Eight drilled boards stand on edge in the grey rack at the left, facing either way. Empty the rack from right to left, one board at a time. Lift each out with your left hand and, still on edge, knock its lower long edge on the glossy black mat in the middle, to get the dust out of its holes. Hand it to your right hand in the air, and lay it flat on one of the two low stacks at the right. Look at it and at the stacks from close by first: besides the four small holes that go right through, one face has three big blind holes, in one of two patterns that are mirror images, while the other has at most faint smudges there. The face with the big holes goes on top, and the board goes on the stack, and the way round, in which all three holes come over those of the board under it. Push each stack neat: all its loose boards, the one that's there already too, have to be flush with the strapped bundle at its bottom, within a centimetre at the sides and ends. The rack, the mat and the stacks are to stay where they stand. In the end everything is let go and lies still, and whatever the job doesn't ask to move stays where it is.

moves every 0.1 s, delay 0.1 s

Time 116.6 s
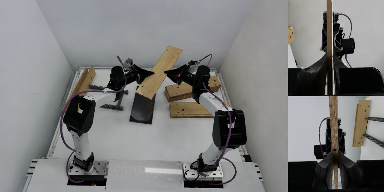C555 R529661405425502566507600505008 L512662404588491547492400495008

hold
L500501499500500501525
L500500499500500501525
L484502502500500501523
R500498499 L468503505
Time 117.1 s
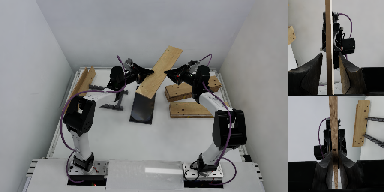C555 R529662406425503567507600504008 L512661404588491547493400494030

R504495495506501496493 L443510508500499506500
R509494491509502491493 L424516511502498510500
R517490484516504483493 L419523508505497519500
R524485476522506475493 L424530503506497527500
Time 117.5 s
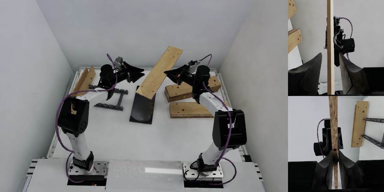C555 R529662405426504567510599505008 L494662408586494551498400491031

R529482471526507470493 L431538499506497532500
R535486471528508467493 L433544497505497535500
R536497474525508465493 L432547499505497536500
R536509478522508463493 L429545502505496536500
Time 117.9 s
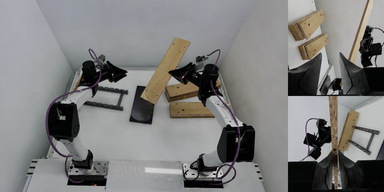C555 R535652397430504572534590528008 L471669410580512558527405482031

R536517480519507462493 L428541502506496536500
R536518480518507461493 L428538500507496536500
R536517480518506460493 L427536501507495537500
R536515480519505459493 L424535502508494537500
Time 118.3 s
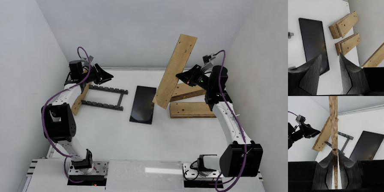C555 R543652391438511577562567541008 L449680412569532565558421478031

R536515482519503459493 L423534503508493537492
R537516484518502458493 L422533504509493537492
R536519486518501458493 L421532506509493537493
R536521487517501458493 L420532506509493537500
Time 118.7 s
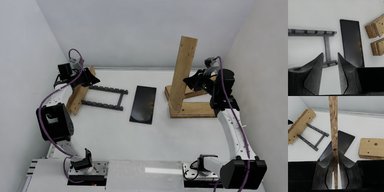C555 R552653385446518582582533547008 L426688414550545574582449476025

R535523488516500457493 L421535506508492536500
R536529489515499457493 L421539506507492535500
R536536491512498456493 L434535507506493530500
R536541493511498456493 L445530509506495525500
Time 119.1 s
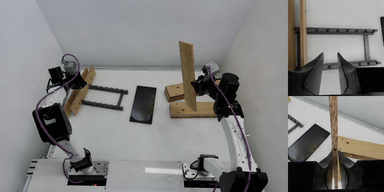C555 R560655381454523586587493549008 L404695415527550582596482479024

R536543495510497456493 L465525509503497515500
R535544496510496456493 L480522507501498508500
R535543497509494456493 L489520505499498503500
R534543498509493456493 L494519503
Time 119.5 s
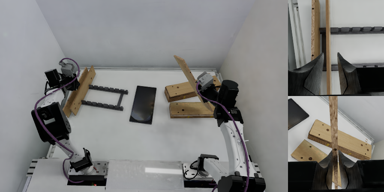C555 R569665379463532587576457548008 L394697416517549586598500481024

R534542499508492456493 L495519502497498499500
R533543500508491456493 L496519502497498498500
R531538502508490458493 L497518502497499497500
R529534503508490461493 L498514500497499497500
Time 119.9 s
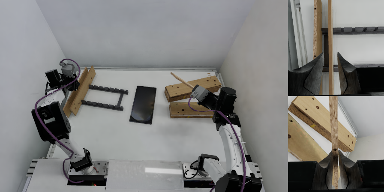C555 R578678378471542586551431551008 L393699417515549586598502481024

R525529504508490464493 L499507500
R523527505508490467493
R520531505507490471493 L501497500
R519535505506491474493 L501497500
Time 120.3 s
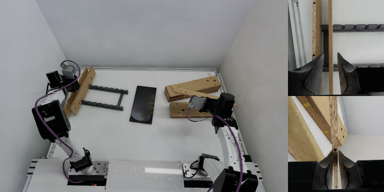C555 R586688378478547585520416551008 L392703417515551585598500482024

R515538504504493479493 L501497500
R510536503504494484493 L501497500
R507529503505496489493 L501497500
R505524503505497492493 L501497500
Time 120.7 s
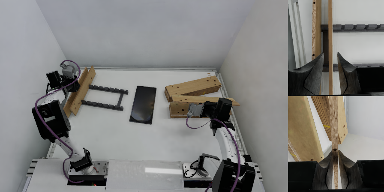C555 R588698378481551584506415552008 L392703417515551585598500482024

R505515502505498495493 L501497500
R504509502504498496493 L501497500
R503504501504499497493 L501498500
R503505499503499498493 L501498500
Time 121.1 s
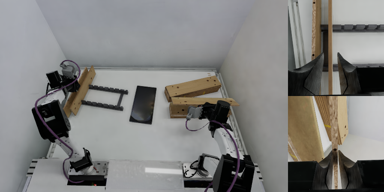C555 R589702379482549585502414550008 L392703417515551585598499482024

R502507498 L501498500
R502509497 L501497500
R501509497 L501498500
R500505498 L501498500
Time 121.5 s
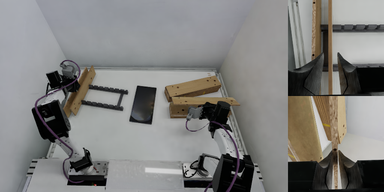C555 R590702379483548586501413549008 L392703417515551585598499482024

R498501500 L500498500
R497499501 L501498500
R497499500 L501498500
R498500500 L500498500
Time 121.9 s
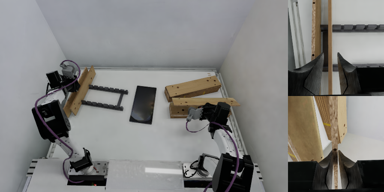C555 R590703379483547586500412548008 L393703417516551585598499482024

R498501499
R499502499
hold
hold
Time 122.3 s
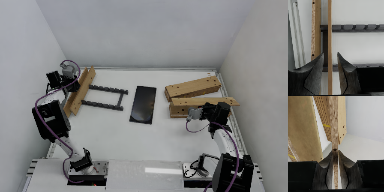C555 R590703379482547586500412548008 L393703417516551585598499482024

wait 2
L500498500
L500498501
L499498501
L500498501
L500498501
L500498500
hold
R500507499499499500493 L499512501
R500514498 L499526501
R500520498 L499541501
R500520500 L500558500
R501515503 L500562499
R501510506504499499493 L500557500
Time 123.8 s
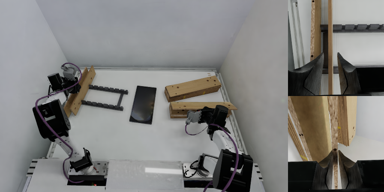C555 R589712377481552583501415553008 L393708417516549586598500482024

R501509508505499499493 L499538500
R501509508505499499493 L499523501
R501510507506499498493 L500517499
R501512505505499499493 L501519497
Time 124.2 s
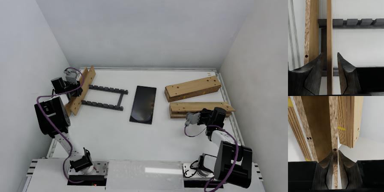C555 R590717377481551584500415552008 L392715418516549586598500482024

R500510502 L501521496
R501508500 L502521495
R501507497498500500540 L501516496
R501507497497500500540 L501508498
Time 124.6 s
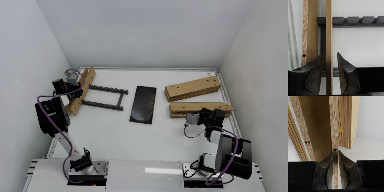C555 R589718379480546586499412547010 L392719417516550585598499482024

R501507497497500500540
R500507497497500501512 L499497502
R500507497497501501508 L499498501
R500506497
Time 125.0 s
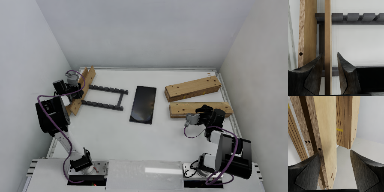C555 R590718379480547586499412547054 L393721417516551585598499482024

R500505497
R500505498
R500504498
R501501484499502501536 L500499500501500500476
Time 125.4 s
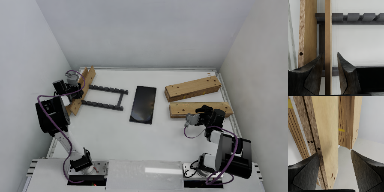C555 R590719379480548586499413549056 L393721417516551585598499482024

R501498470499503501536 L500499500501500500476
R502500469495512511527 L500499501501500500484
R501505476490519520500 L502499501500500500493
R501510487485528531500 L502488500500500500493
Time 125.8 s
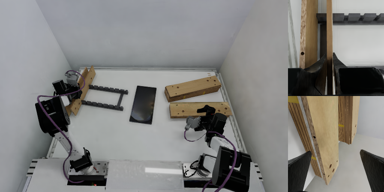C555 R590716372483545588503411546092 L392721417515550585598500482008

R502515489481534538500 L502477500500500500493
R503510492481539541500 L502458500
R506501495483543542500 L502440500
R506500495483544542500 L521430497502501500493
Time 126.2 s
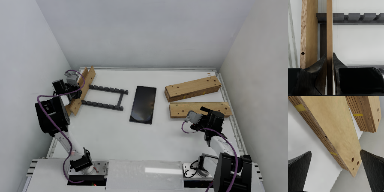C555 R590721369492556582549430553092 L392719416515553583598499483008

R504503493483544543500 L541425495504503500493
R502506491482544543500 L568442490505504500493
R501506489482543543500 L590461488504506500493
R500504491483541540500 L600482483502505500493
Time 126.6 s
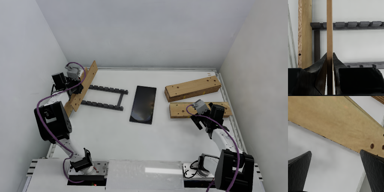C555 R590722368498566575583460538092 L403704415519551584598499479008

R501502492485539537500 L598494481501503500493
R499510497489529528500 L591492484503500500493
R497518503493521520500 L586485488507498500493
R496516515497512512500 L585477492510497500493
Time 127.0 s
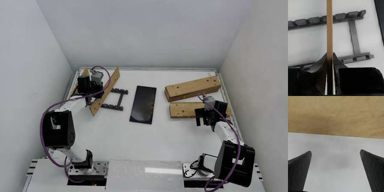C555 R591725365499576566599492510092 L438708405529558576594497466008

R497509528500507507500 L585474495511496499493
R498498534504504503500 L585474496511496498493
R500489539506502501500 L586475496511495497493
R500483536508501499500 L586480499510495497493
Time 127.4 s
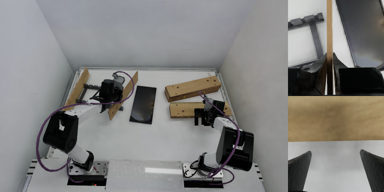C555 R591732367497580559600502502092 L468709397534558574591499459008

R501484531507501499500 L588482503510495496493
R501487522506501499500 L566498509510493495493
R500488518505501499500 L542512513510492495493
R500487516505501499500 L516515517510490494493
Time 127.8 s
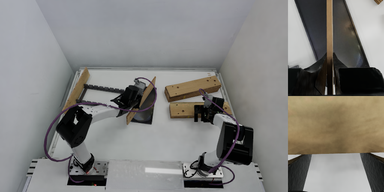C555 R591732372497579561600502502092 L497715391539558572588500452008

R500487516505501499500 L501513519510490495493
R500487516505501499500 L498511515509491496493
R500487516505501499500 L497513512507493497493
R501472502505501498500 L497515511506493498493
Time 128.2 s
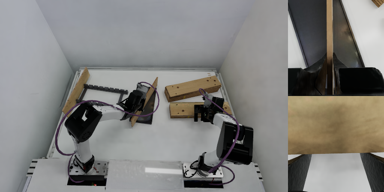C555 R591731373497579562600502502092 L498721393538554575590499456008

R502461485503501499500 L496518508505494499493
R496436488503500504500 L496492507503494500493
R490417498503499509500 L494467504501495501493
R476419520502497521500 L497441501504494506493
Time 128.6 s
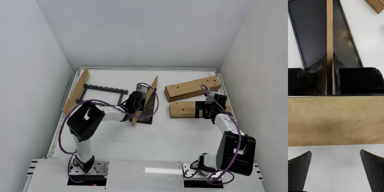C555 R590716375498573568600501502092 L499721395538550578590499457008

R464435530501495532500 L501416500508493509493
R454453534498493541500 L508405500517491514493
R449460537498491545500 L517402500526491517493
R447452541500491546500 L519409500530490522493
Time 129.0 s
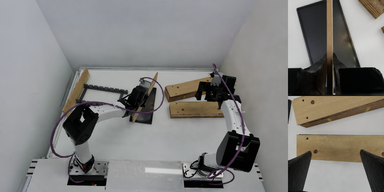C555 R583691390480563575597523507092 L501707395532550580591508459008

R447440545504491546500 L513419500531487525493
R449437546507491544500 L507423503531485526493
R450437545508491542500 L506427506532483526493
R459450534506492534500 L502438506528484522493
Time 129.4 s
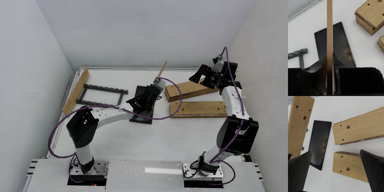C555 R572676406454545577580558514092 L511689393523533592587536465008

R468458525505493527500 L500444505524486517493
R481471512504495517500 L495452504518488509493
R489481504503496510500 L492458504513489502493
R494489500502497505500 L492464502510491498493
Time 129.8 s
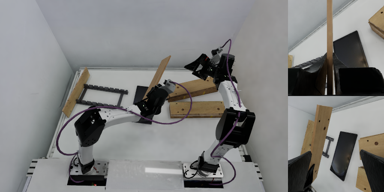C555 R564666415443528577563575520092 L514681394513520597579558477008

R495495498501497503500 L494470501508492497493
R496497498500497502500 L496474500507494497493
R497498498500497501500 L497475500506494496493
R497499498 L498478499505495496493
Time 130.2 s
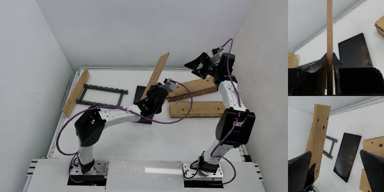C555 R563664416441525577561577521092 L512678395510516598579559483008

R498501498 L498483499504496496493
R499502498 L498492499502498498493
R500503499 L498499499
R500503499
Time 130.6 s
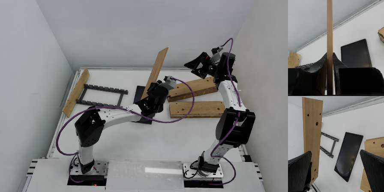C555 R562663415440524576560577523092 L512673395506511599582557489008

R500503500 L499502500
R500503500 L500502499
R500503500 L500502500
R501503500 L500502499
R501502500 L500502499
R501502500 L500502499
L500502499
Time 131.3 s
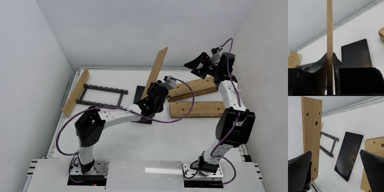C555 R562664415439525576559577522092 L512673395506511599582557489008

hold
hold
L499502499
L499502500
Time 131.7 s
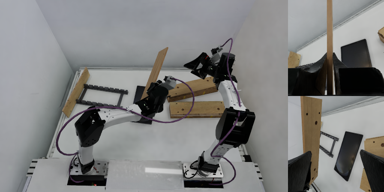C555 R562664415439525576560577522092 L513673395506511599582557488008

L498502500
L498501500
hold
hold
